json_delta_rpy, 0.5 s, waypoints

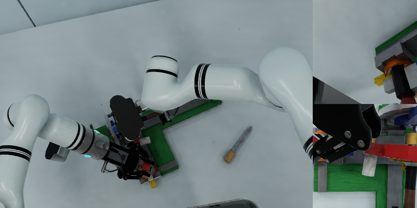R 354 -26 98, 7 -2 -100, 98 17 7, 29. L 221 45 126, -39 -61 -69, 83 -56 2, 23. Camera 112 49 1063, 26 -7 -96, -26 -97 0

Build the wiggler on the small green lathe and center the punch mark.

{"right": {"position": {"x": 0.0, "y": -0.2, "z": -0.1}, "grip": 0.47}, "left": {"position": {"x": -0.3, "y": 4.2, "z": 0.2}, "rotation": {"roll": 0.1, "pitch": 0.0, "yaw": 0.0}, "grip": 0.35}}
